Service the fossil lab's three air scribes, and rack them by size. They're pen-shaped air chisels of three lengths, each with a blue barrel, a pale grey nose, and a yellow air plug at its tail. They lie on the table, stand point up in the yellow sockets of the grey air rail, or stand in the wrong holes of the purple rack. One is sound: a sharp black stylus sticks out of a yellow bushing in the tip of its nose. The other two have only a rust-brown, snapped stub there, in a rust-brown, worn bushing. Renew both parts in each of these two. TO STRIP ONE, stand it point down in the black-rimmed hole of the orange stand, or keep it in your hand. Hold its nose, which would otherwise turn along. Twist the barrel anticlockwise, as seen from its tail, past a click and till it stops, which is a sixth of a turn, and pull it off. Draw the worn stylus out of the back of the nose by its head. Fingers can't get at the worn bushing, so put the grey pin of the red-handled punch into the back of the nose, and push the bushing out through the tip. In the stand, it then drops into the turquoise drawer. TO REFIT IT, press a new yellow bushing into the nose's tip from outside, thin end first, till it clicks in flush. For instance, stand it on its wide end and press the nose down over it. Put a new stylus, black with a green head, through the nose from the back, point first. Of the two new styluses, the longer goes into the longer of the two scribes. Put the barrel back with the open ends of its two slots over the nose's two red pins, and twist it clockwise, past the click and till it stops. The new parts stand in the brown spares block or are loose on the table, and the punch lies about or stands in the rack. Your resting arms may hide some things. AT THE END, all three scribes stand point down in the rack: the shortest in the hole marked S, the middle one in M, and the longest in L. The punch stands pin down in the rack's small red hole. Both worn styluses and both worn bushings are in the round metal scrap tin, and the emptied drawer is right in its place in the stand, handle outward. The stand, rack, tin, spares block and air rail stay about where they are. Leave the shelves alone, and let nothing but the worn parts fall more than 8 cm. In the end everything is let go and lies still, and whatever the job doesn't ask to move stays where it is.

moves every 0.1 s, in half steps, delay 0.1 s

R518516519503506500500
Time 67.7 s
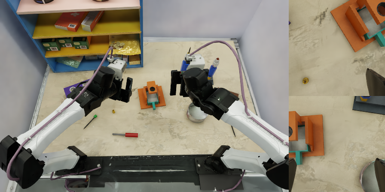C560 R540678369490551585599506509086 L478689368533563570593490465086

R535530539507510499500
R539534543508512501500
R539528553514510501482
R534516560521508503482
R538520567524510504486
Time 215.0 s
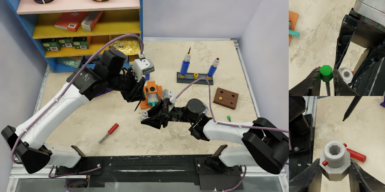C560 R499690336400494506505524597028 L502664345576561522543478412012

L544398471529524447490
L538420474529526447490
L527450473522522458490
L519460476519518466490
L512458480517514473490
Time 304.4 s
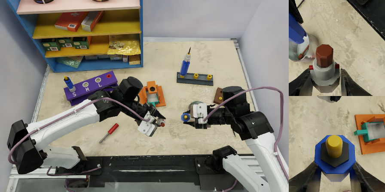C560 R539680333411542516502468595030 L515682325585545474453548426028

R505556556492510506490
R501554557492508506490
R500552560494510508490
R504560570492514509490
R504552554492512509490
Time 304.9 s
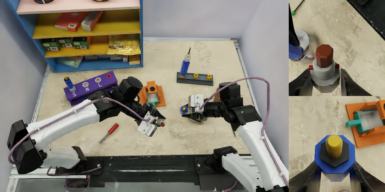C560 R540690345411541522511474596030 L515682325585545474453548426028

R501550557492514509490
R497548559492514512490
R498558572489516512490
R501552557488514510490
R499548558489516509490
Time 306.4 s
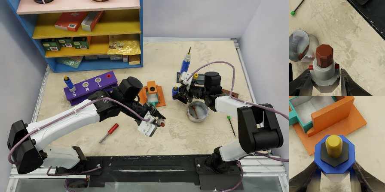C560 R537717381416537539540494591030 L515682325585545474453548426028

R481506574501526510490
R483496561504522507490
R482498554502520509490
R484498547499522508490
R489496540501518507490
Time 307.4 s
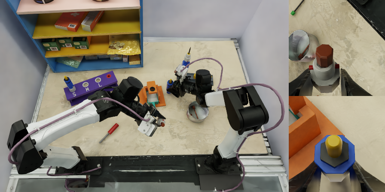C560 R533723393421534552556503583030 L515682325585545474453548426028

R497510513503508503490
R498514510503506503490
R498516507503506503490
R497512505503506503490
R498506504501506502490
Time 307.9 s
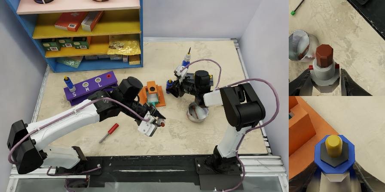C560 R532726395422533553557503582030 L515682325585545474453548426028

R498504501501506502490
hold
hold
R499504498
R500506497
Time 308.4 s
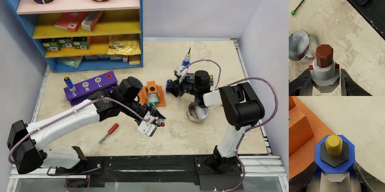C560 R532725395422532554558502582030 L515682325585545474453548426028

R501510494
R502512493
R502510493
R502506496
hold
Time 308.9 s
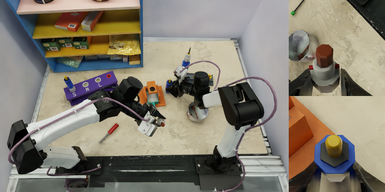C560 R532726395423532556559503581030 L515682325585545474453548426028

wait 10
R500502497500500500520
R500502497500500500520
R500502497500500500519
hold
R498496504
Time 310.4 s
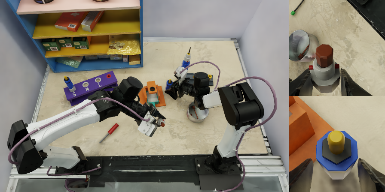C560 R532727394423533555559503580049 L515682325585545474453548426028

R498496504
R498496504
R512492498 L501506504495492497490
R524488491 L503512510488484495490
R537482482 L504520515478476490490
R545474473 L504524515473470486490
R540456467505492496500 L507514515471466480490
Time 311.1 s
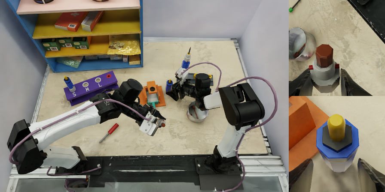C560 R535728393424534555560505580049 L516686325587543476457543421028

R528448459508484494500 L513500518471466475490
R510444440505476491500 L515492521471468472490
R502446421502472490500 L516488523471470472490
R498462423498476491500 L514484520477476475490
R497462419495478491492 L511482517480480475490
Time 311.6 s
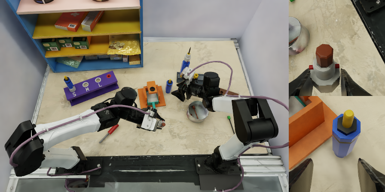C560 R539717386421533551554498584049 L517692326593533485475530408028

R496464414492480491492 L512486514480482475490
R497460406492480491494 L510494515478482477490
R496468423493484495500 L507496512482486481490
R490470420492482494500 L507498515482486481490
R490474417489482493500 L507498515482486481490
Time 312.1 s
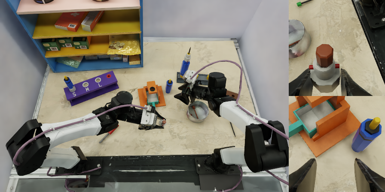C560 R539706375418535546547494588041 L519692328597522490486520403028

R490462407491482492500 L507502515478486480490
R491460427496484495500 L506502513482488484490
R489452428496484495494 L503492510488490486490
R488450429496484495494 L502484509497492490490
R487438422498484494495 L501484507499494490490
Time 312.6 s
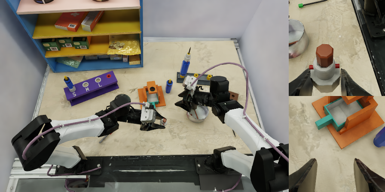C560 R537701363416539538540496592038 L520694329599515494492510401028

R490440438502486496500 L498492504501496494490
R493440438502488496500 L498494504499496496490
R493446435499488493500 L497498503
R491440424498486491500 L497498503
R494444440502490493500
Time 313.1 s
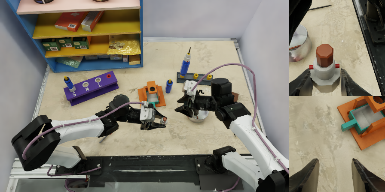C560 R535692351414540530531495595035 L520693329599512495494510401028

R497444440502490493500
R498454442499490490500
R496452439499488490500
R498450444501490492500
R504464461502496493500
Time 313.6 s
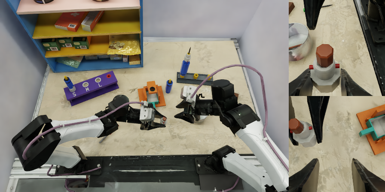C560 R532682340412542523522493597035 L520693330599512496495510401028

R503472466501494494500
R500476472502494493500
R498472473502492493500
R496470477503492495500
R500472482503492495500
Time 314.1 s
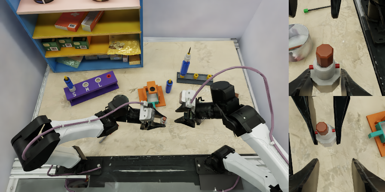C560 R531679334412545518516492598035 L520693330599511496495510401028

R500476484503492495500
R500476482503492495500
R497476481505492496500
R501480486505494496500
R504482492506496498500
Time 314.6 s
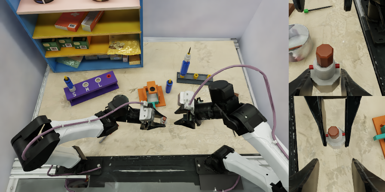C560 R529677331413547513511492599035 L520693330599511496495510401028

R505482496
R504482499
R504482499
R503482497
R502484499
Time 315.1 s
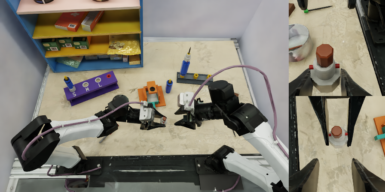C560 R530676331413547513510491599035 L520693330599511496495510401028

R502492499
hold
hold
hold
hold
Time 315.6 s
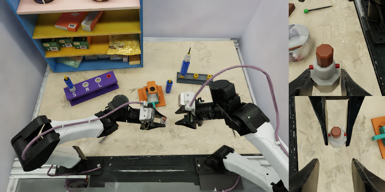C560 R530675331413548513509490599035 L520693330599511496495510401028

hold
R481506505
R467512507
R462514511500500503500
R462520516498504504500
R467528520497508503500
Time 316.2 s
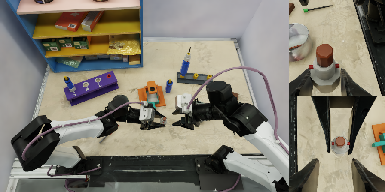C560 R526674330412546511506487599035 L520693330599512496495510401028

R470534514496508501500
R479530512494508499500
R482524513496508501500
R483526514496506501500
R481530511494506499500
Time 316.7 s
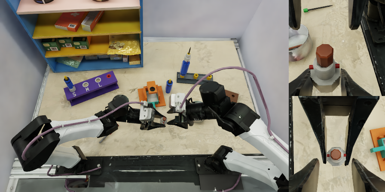C560 R522676331412546513507487599035 L520693330599512496495510401028

R479534509493504498500
R480532507494504499500
R485528507494504499500
R492526506494506499500
R495522507494506499500
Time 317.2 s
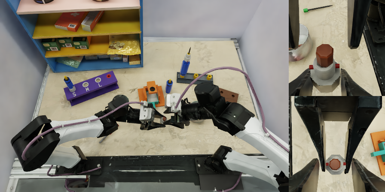C560 R519677332412546513507487599035 L520693330599512496495510401028

R497524505493504501500
R495524504493504501500
R497524503494504499500
R497520503494502499500
R497510503
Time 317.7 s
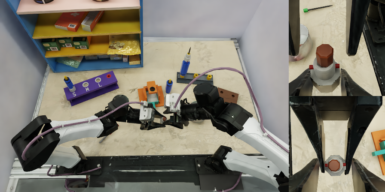C560 R519680332412547513509488599035 L520693330599512496495510401028

R497502503
hold
hold
hold
R502502499499500498465
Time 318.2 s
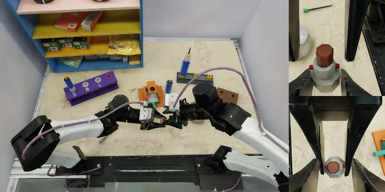C560 R519680333412546513509489599035 L520693329599512496495510401028

R502502499499500498465
R502502499499500498477
R502502499499500498489
R502502499500500500489
R502502499500500500489
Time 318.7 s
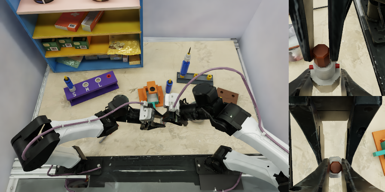C560 R519680333412546513509489599012 L520693329599512496495510401028

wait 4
R500486497
R501470494
R499454493
R498438491
R497420490
R497412490
R498408488
R497406487
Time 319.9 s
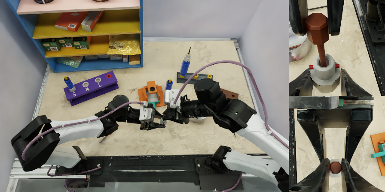C560 R518671331412546513509489599012 L520693329599512495494510401028

R510432497501498489490
R521456506504494476490
R542496522506490469490
R560530531508486462490
R568542529509484467490
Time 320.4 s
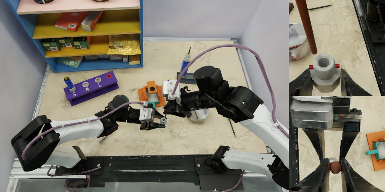C560 R519662333416554511506489599012 L520693329599512495494510401028

R564544520508478472490
R557542518510476478490
R555544519510476481490
R539536512507478486490
R539550509503478485490
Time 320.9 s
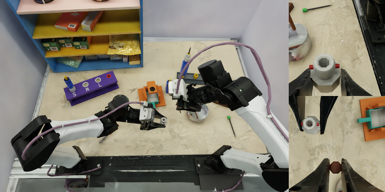C560 R532671341427567511501485599012 L520693329599512496494510401028

R540560511502478483490
R548570517502480483490
R537556510501482486490
R535556510503480487490
R534556513503480487490
